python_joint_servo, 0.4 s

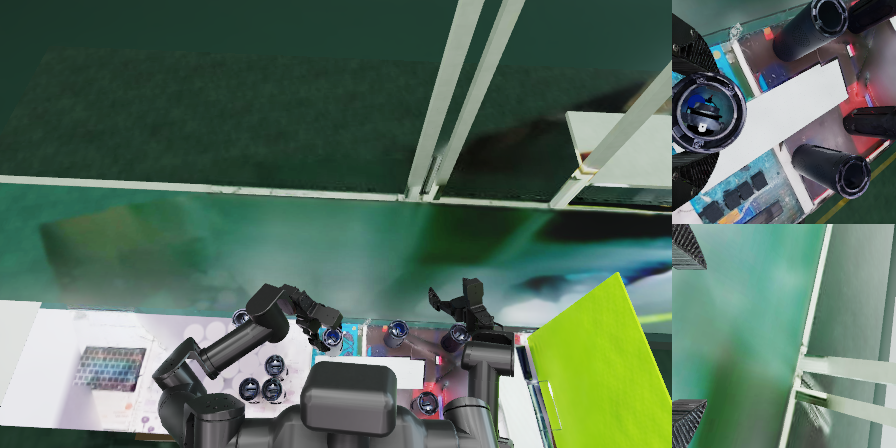R joints 11 -16 -16 -118 0 46 33, 477 -336 206, 79 22 -58, 29 -96 2, 105. L joints -29 38 -54 -111 -17 24 -79, 307 30 178, -25 -44 -86, -88 48 0, 63. Camera -4 28 1489, 48 -1 -88, 1 -100 1
right.servo_j([0.189, -0.272, -0.276, -2.054, 0.006, 0.800, 0.581])
right.gripper.move(0.105)
left.servo_j([-0.509, 0.658, -0.947, -1.934, -0.296, 0.424, -1.384])
left.gripper.move(0.063)

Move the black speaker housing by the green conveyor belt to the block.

left.servo_j([-0.730, 0.589, -1.129, -1.625, -0.234, -0.342, -1.648])
left.gripper.move(0.051)
